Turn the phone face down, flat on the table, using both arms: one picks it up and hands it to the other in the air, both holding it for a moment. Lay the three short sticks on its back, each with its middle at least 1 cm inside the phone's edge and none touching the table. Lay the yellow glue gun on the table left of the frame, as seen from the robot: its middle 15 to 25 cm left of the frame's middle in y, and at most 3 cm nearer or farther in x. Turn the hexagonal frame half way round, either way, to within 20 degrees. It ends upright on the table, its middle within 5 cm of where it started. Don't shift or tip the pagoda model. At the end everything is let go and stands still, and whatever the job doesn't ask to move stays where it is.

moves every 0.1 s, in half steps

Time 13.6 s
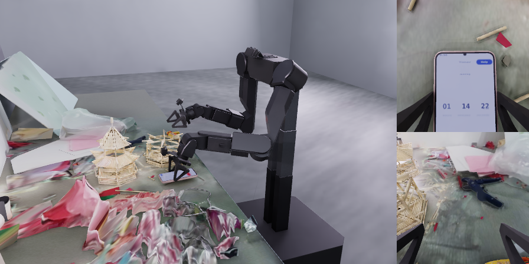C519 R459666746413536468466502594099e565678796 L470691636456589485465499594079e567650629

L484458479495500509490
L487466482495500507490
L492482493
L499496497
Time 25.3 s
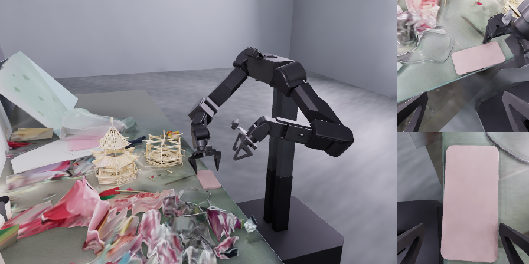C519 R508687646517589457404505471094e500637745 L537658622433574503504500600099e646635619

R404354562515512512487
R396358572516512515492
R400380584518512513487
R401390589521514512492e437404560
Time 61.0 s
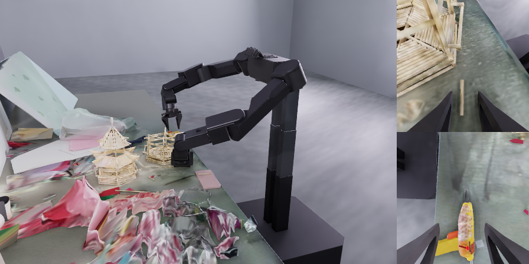C519 R463682766516592464408501462058e497606833 L480693675500565576600500500026e539620630

L493510491495500502467
L497510490494500500481
L497508490494500500500
L497508490494500500500
L499508491
L499490491
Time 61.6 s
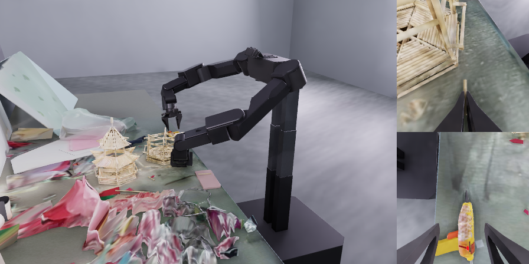C519 R463682766516592464408501462058e497606833 L480693675499565576600501500003e538620630

L497472490
L495454490e504470478
L496440488e509464471
L493454472494502504497
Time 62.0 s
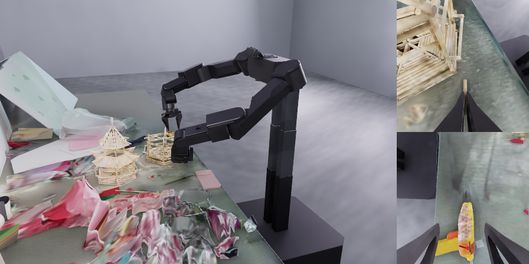C519 R463682766516592464408501462058e497606833 L480688676501566575600499500003e539618629

L491470479
L495490485
L497492486
L497492486
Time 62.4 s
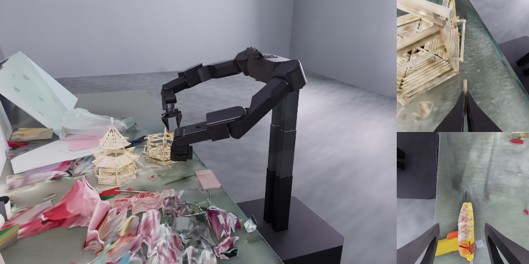C519 R463682766516592464408501462058e497606833 L480687675500565576600500500003e539616628

L497492486
L496490488
L498492489
L498496493
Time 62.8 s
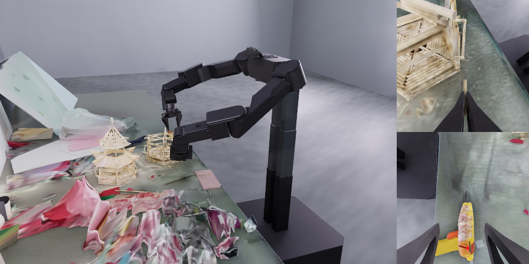C519 R463682766516592464408501462058e497606833 L479685674500566575600500500003e539615627

hold
hold
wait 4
L510496491500488500497
L518494481498476499497
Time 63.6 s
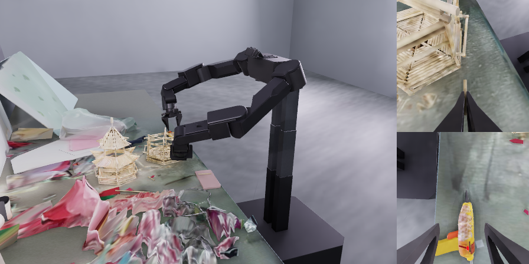C519 R463682766516592464408501462058e497606833 L479684672495569572600501505003e544616624

L536498462506454502497
L559522452507438498497e654568419
L579530444505432498497e672556423
L580518447501434498497
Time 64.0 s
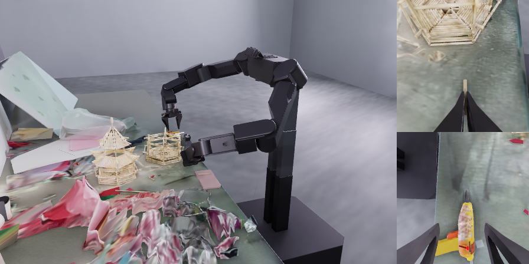C519 R463682766516592464408501462058e497606833 L486687658461569561585501553003e571626610

L575496464506436500497
L571488471507436503497
L572490467506436502497
L573492465506434500497
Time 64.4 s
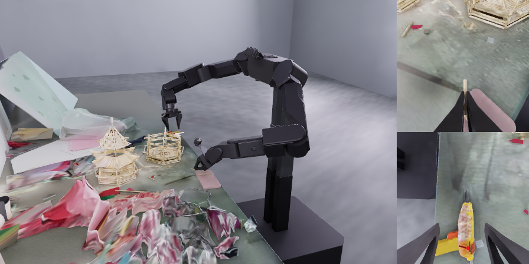C519 R463682766516592464408501462058e497606833 L497686645434568532545502589003e597629604

L567492470504438501497
L561494474504444501497
L550500480506456502497
L544508480504464500497
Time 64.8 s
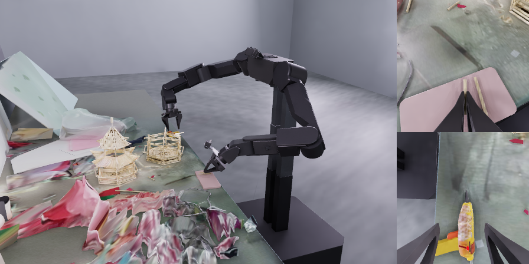C519 R463682766516592464408501462058e497606833 L507686638426567505507501600003e609632605

L528522487503480499497
L515530499
L509524499
L510522495
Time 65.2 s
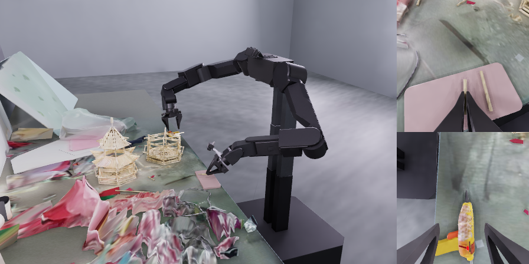C519 R463682766516592464408501462058e497606833 L509688636425566501503501600003e612633606

L511520500
L511520500
L509518499
L504512500
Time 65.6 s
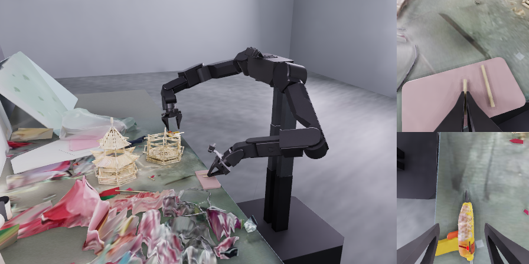C519 R463682766516592464408501462058e497606833 L510690636426567501502501600003e612633606

hold
hold
hold
hold
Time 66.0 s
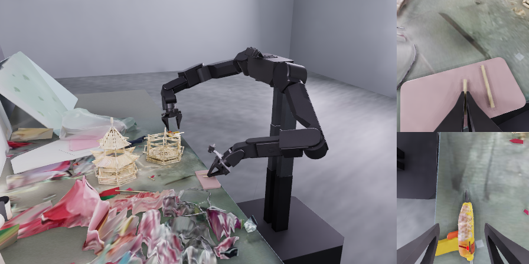C519 R463682766516592464408501462058e497606833 L510690636426567501502500600003e612634607

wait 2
L500500500500500500514
L500500500500500500514
L500500500500500500512
hold
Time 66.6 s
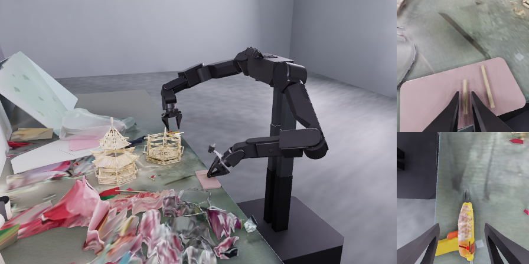C519 R463682766516592464408501462058e497606833 L510690636426567501502500600016e612634607

hold
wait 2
L494476500
L489454500
L436452500503484497513
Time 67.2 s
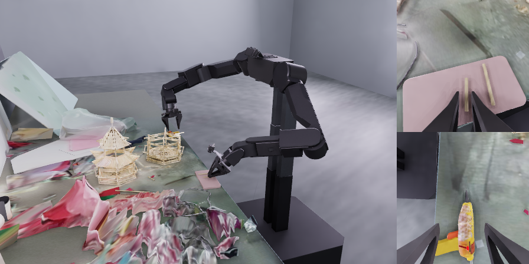C519 R463682766516592464408501462058e497606833 L510690635430571498498500600018e609635608

L385456504505468491513
L342466518508462495522
L344488516508462490516
L359508500506460483523
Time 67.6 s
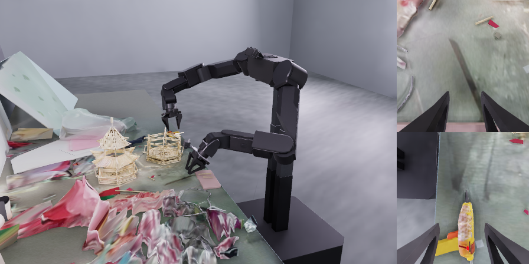C519 R463682766516592464408501462058e497606833 L484686637439577484469496595045e583644618

L359502494504458482515
L355486493503458482522
L355478493503458482515
L372484488502462484518
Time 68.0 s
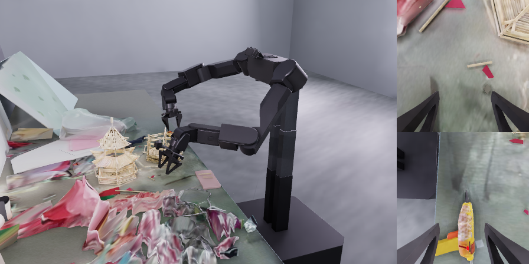C519 R463682766516592464408501462058e497606833 L457684638455585473443496582070e551641633

L395496484502466484511
L446520478500478487507
L483532477500488494500
L503522475501494498500
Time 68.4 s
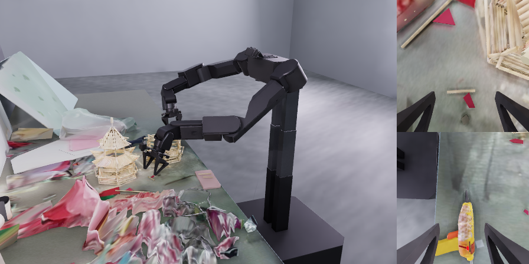C519 R463682766516592464408501462058e497606833 L445687637463587468434500575079e536634645

L507510481
L500498496
L500498496
L500498496
hold
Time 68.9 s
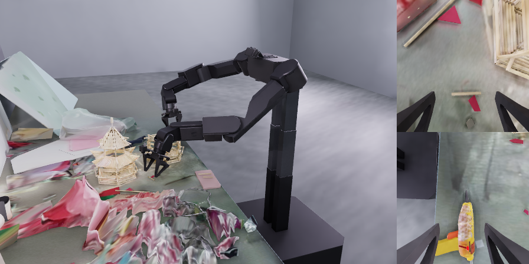C519 R463682766516592464408501462058e497606833 L446688636464588468434500575079e536634645

L500498496
L500498496
L500498494
L500496496
L499496497
L499496497
hold
L501506503500496500500
L502514505500494500500
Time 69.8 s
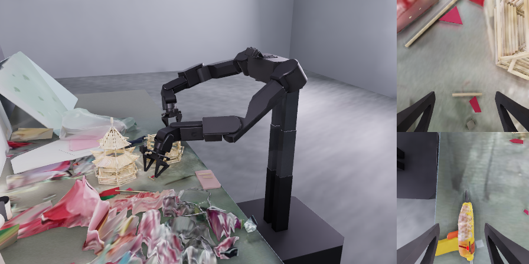C519 R463682766516592464408501462058e497606833 L446688635464587467432500573079e536634645

L502522507
L500524517
L501526520
L503528516
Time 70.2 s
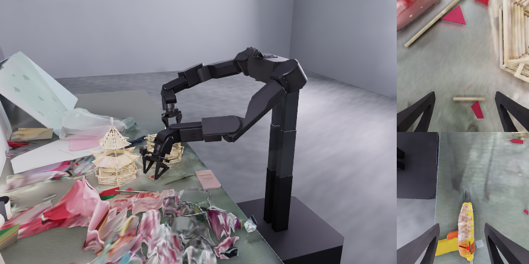C519 R463682766516592464408501462058e497606833 L446691635464587466431499573079e535634646

L505528515
L505524515
L503518516
L502512518
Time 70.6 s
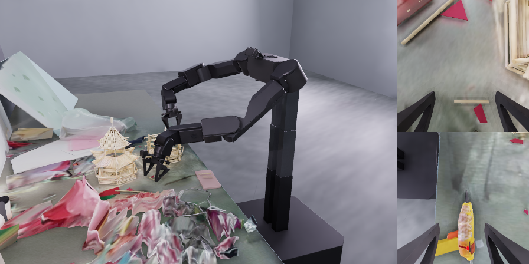C519 R463682766516592464408501462058e497606833 L446693634464587466431500572079e535634647

L502510518
L502510518
L502510518
L501508515
L498504510
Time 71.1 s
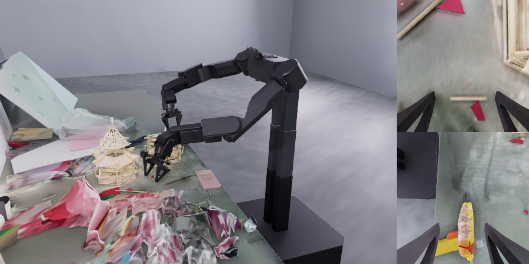C519 R463682766516592464408501462058e497606833 L446694636465587467431500573079e535635648

L499500504
hold
hold
hold
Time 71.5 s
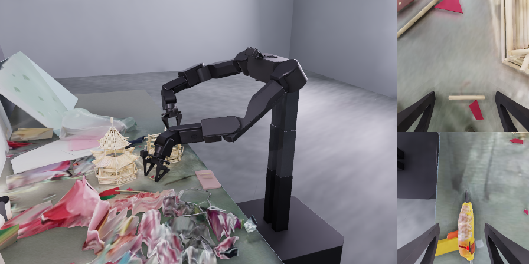C519 R463682766516592464408501462058e497606833 L446694637464587467431500573079e535635648

L501504498500500500460
L501508498500500500460
L503508499500498500467
L504508501501498498487
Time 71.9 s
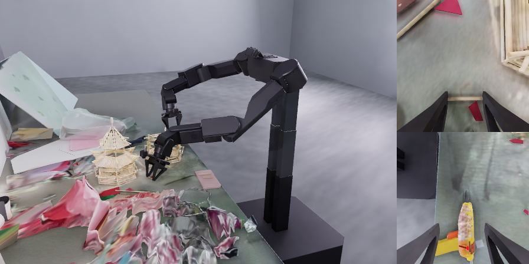C519 R463682766516592464408501462058e497606833 L446694636464587467432499573045e535635648

L504508501501500498489
L504508501501500498489
L504490500501498498489
L504474501
L498454499
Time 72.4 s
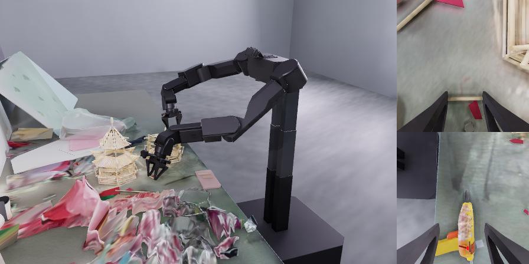C519 R463682766516592464408501462058e497606833 L447693638467589469430499571045e535635648

L492436493494504504490
L492446482494504504490
L492464476493502506490
L491472478494500504490
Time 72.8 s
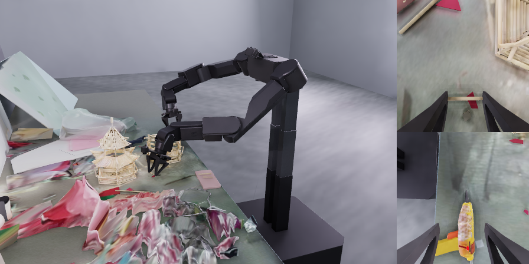C519 R463682766516592464408501462058e497606833 L448690639467589470431499572045e536635646

L489474483494500504490
L490474481494500504490
L492476482494500504490
L492478482
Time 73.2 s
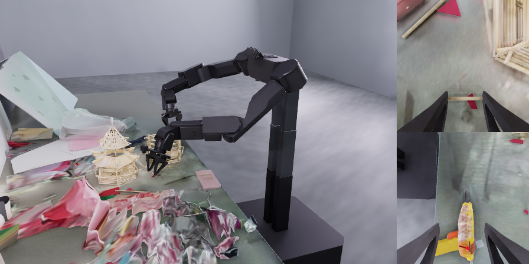C519 R463682766516592464408501462058e497606833 L447688638466589468431499573045e535634646

L496486488
L498494495
hold
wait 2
L521496495500504500490
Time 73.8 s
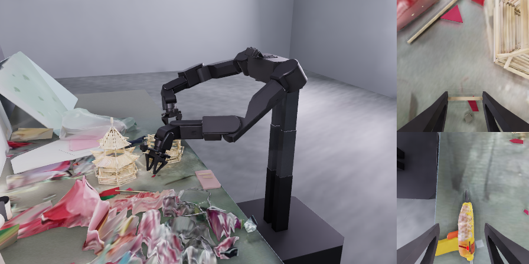C519 R463682766516592464408501462058e497606833 L447686637465588467431499573045e537634644

L544492491500508500490
L586506481500514500490
L626536483501520496490
L646538486501524496490
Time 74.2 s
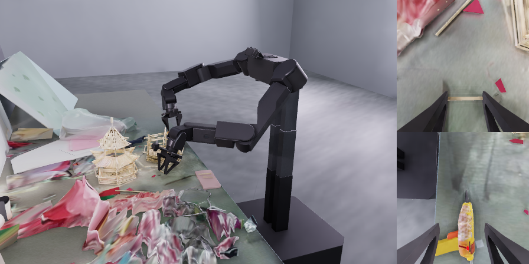C519 R463682766516592464408501462058e497606833 L464685631462588470438500579045e553638630

L645520488503526499490
L636500491503528503490
L638498492504526501490
L636502489504522500490
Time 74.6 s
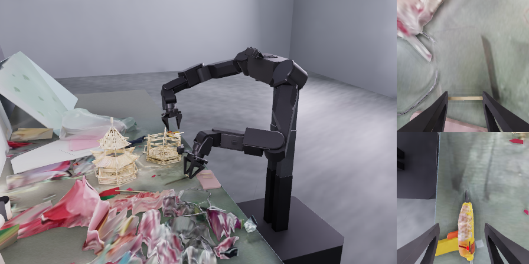C519 R463682766516592464408501462058e497606833 L491686626458588476453502588045e580640615

L627500486504520501490
L605504488504516501490
L590514489503510499490
L552524498
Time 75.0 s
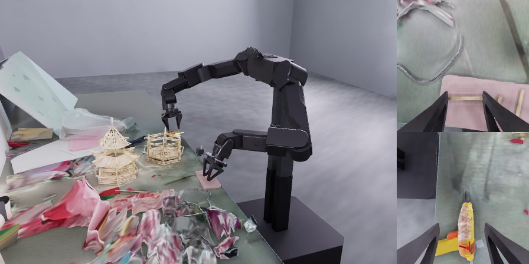C519 R463682766516592464408501462058e497606833 L509687623455587481463501593045e600636608

L529532502
L511526506
L507518503
L506514502
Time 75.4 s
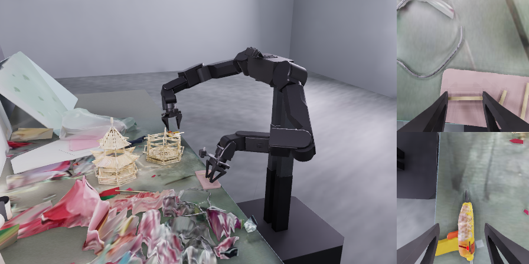C519 R463682766516592464408501462058e497606833 L511689623454587481464501593045e603636608

L506514500
L506514500
L506514500
L506514500
L503510503
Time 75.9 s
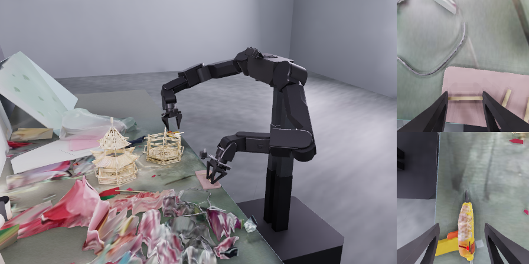C519 R463682766516592464408501462058e497606833 L512690623455587481463501593045e603637608

L500504504
L499502504
hold
hold
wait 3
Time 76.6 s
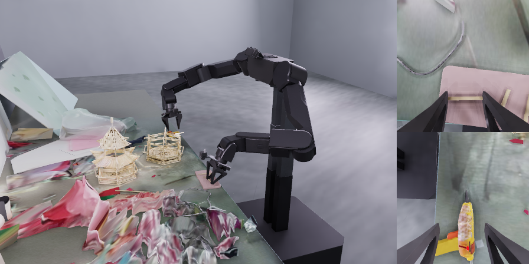C519 R463682766516592464408501462058e497606833 L512690623455588482463500593045e603637608

R491514501 L500500500500500500515
R482528504499496502500 L500500500500500500515
R485532501 L504472501500502500512
R499532491 L506444500
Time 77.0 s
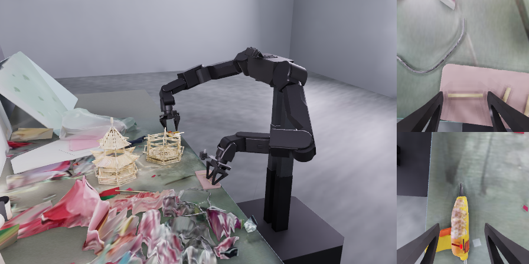C519 R460686768514592465408499460058e497608831 L513690624457589483463500593058e606635607

R505538493 L541404494494518521500
R502544494 L574378481489532541500
R505536493 L619390472485532535500
R505526493 L618408489487532529500
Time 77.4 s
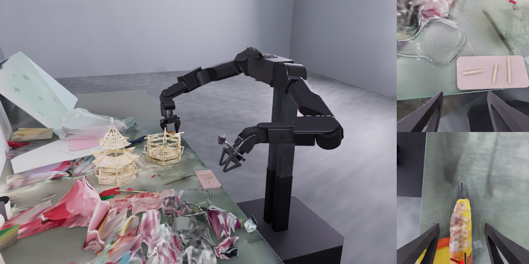C519 R460692767515592465408499460058e496611829 L527671621433574490481496598058e625615601

R501518496 L579420500489526524500
R503516497 L556440493487520512500
R503512497 L521466506495512507500
R504510495e495498492 L513490505495506496500
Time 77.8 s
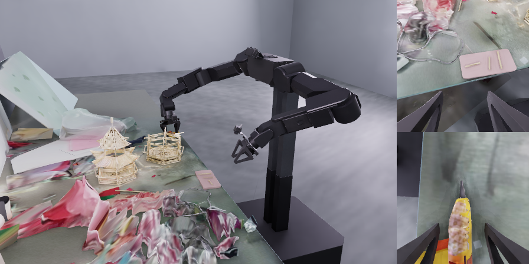C519 R460693767515592464408499460059e496611829 L536662619427568493491500600058e632590599

R504508495e494498493 L498492510
R504508500 L496490509
R503506497 L496490509
R505506498 L496490509
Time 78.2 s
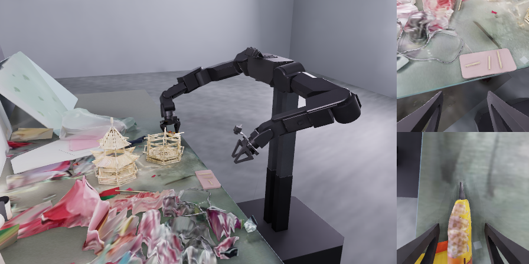C519 R460693767515592464408499460059e496611829 L536662620427568493491500600058e632590599

R503504497 L497492507
R503504499 L499494504
L497496501
hold
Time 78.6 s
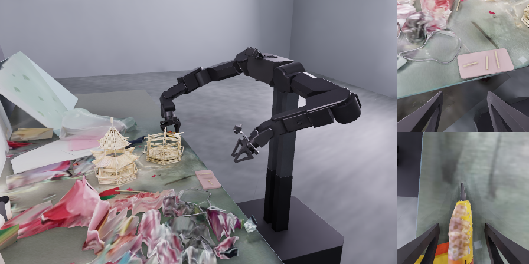C519 R461694767515592464408500460059e496611828 L536662621427568494492500600058e632590599

hold
hold
hold
R500500500501500498460
R500500500500500500460
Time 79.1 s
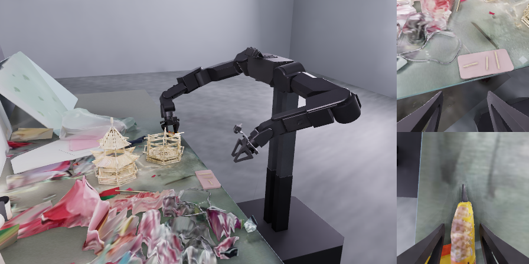C519 R460694767515592464408499460037e495611828 L536662621426567494492500600058e632590599

R500502500500500500464
R502500501501500498482
R502488501503500499482
R502476501502500501482
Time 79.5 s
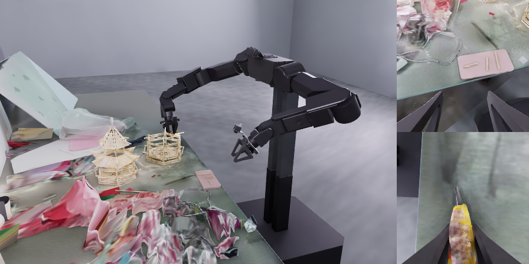C519 R461694767516593466408501461028e495610828 L536662621426567494492500600058e632590599

R498458499
R495442496
R489440507
R491450514
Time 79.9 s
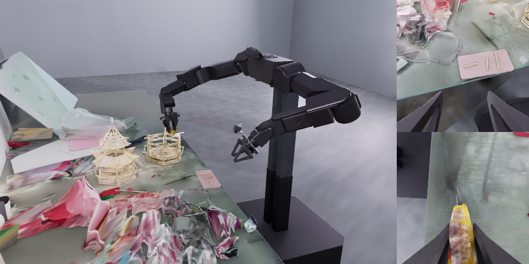C519 R461686765516592465408501460028e495608829 L536662621426567494492500600058e632590599

R496470511
R495482509
R495488507
R495488507
R495488507
